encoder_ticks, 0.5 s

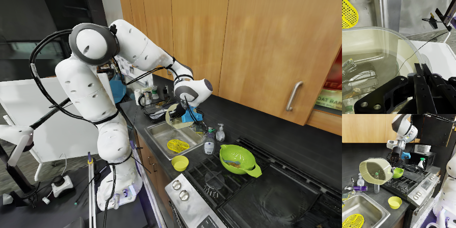R joints -10 -13 10 -145 41 106 -111, 348 154 328, -28 62 -73, -95 -10 29, 6. Camera 3 -529 763, 40 79 -46, 88 -47 -5
1937,1896,2163,398,2520,3249,780,6

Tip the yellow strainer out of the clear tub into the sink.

1886,1902,2091,425,2472,3202,696,0
